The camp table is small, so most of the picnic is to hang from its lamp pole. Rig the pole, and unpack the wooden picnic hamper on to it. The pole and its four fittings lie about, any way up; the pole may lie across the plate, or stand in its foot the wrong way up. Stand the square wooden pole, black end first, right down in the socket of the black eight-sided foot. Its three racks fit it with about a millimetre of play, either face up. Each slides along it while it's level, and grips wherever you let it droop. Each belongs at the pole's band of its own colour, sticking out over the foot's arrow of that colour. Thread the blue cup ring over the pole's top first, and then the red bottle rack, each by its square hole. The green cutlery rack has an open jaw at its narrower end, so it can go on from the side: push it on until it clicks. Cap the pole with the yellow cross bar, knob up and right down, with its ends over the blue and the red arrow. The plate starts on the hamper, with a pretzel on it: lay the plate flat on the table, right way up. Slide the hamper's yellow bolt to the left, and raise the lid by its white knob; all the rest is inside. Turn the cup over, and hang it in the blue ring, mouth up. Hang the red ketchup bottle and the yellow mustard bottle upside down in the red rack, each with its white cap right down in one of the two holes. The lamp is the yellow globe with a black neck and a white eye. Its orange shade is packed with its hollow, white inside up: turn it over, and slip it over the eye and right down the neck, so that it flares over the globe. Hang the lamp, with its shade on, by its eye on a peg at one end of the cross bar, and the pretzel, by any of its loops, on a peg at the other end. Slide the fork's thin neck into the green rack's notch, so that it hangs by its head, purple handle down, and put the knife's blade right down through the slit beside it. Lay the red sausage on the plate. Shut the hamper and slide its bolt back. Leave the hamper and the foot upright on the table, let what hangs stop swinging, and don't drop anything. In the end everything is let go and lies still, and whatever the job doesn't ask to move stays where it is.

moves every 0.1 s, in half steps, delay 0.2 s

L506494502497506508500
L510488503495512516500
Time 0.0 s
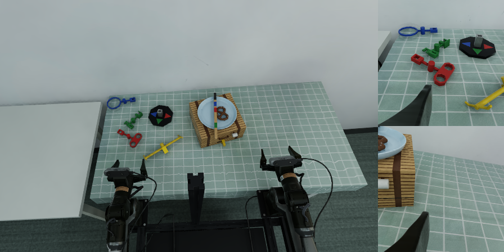C560 R583706340501529596599484504100 L434708330499531595600498502100

L518478505492520526500
L522468507490526533500
L525466512489530537500
L525466514489532539500
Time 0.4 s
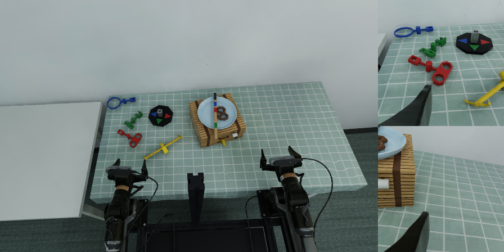C560 R583706340501529596599484504100 L436707330503536593599509493100

L527468514491534540492
L527468516491534540492
L527470518493534540491
L527472518493534540494
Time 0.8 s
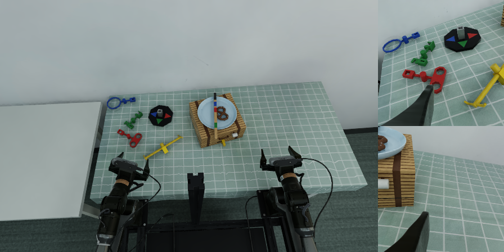C560 R583706340501529596599484504100 L441702332512543589592528474093

L529474520493534540491
L529474522493534540494
L531476522495534538492
L533478522495536538494
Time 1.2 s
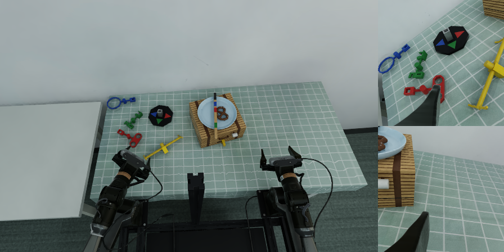C560 R583706340501529596599484504100 L446699335518551584578545456082

L534480524495536538491
L534482524495536538494
L538482525496536536492
L538484525498536536494
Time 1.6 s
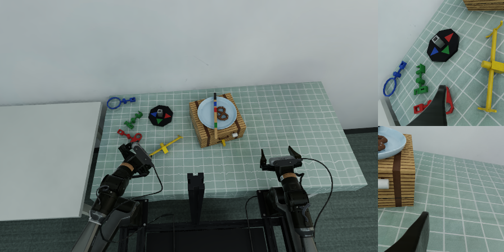C560 R583706340501529596599484504100 L451696339523558578555558441072

L538484527499536538491
L538486529499536538494
L540488529499534538492
L540488529499534538494
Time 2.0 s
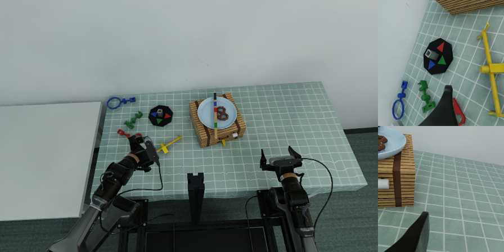C560 R583706340501529596599484504100 L457694343527564572530566431061

L542490529500534536491
L544492529499536538494
L546494531501536538491
L546496531501536538494
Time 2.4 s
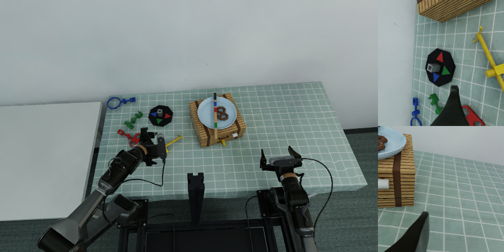C560 R583706340501529596599484504100 L464693347526570566501568427050

L548498531501534538492
L550498529501536538494
L552500530504536536491
L554500532504536536494
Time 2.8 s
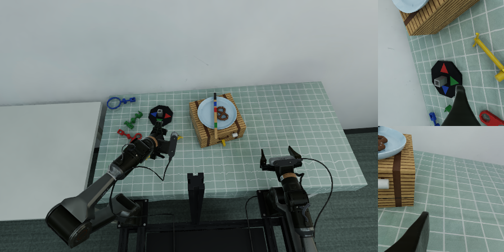C560 R583706340501529596599484504100 L472694352523577560472564429040

L556504532503534538492
L558504530503534538494
L558506530505536538500
L560506530505536538500
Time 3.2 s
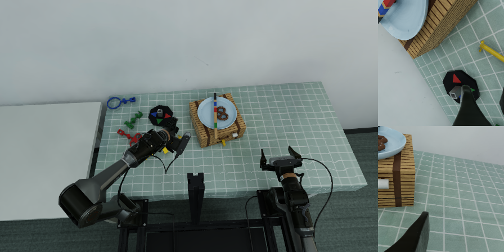C560 R583706340501529596599484504100 L482695357520580556446557438029

L562506528507536539500
L564506528508534537500
L566508529508534537500
L568508529510536537500
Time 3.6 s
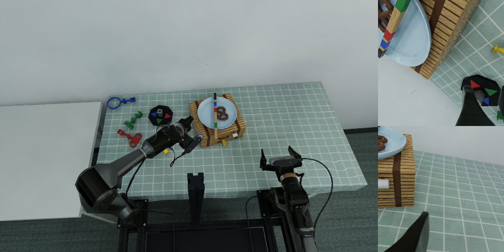C560 R583706340501529596599484504100 L492697362515582555424545453029

L570508527509536539500
L572506525511536539500
L572506525512534537500
L571506523512534535500
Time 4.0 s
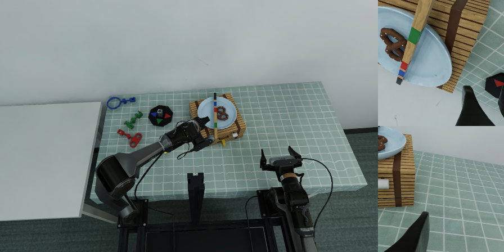C560 R583706340501529596599484504100 L505700366510582556409530471029

L547502517510524527500
L541502513508520523500
L537500511509518521500
L537500511509518521500
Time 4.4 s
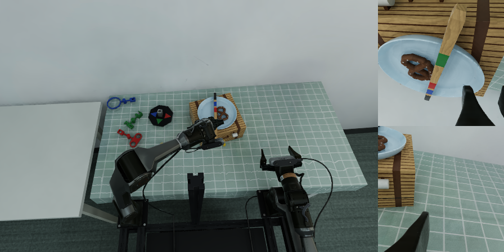C560 R583706340501529596599484504100 L515701369507581559402517488029

L532500508509516519500
L528500508507512517500
L522500507505510514500
L518498505505508512500
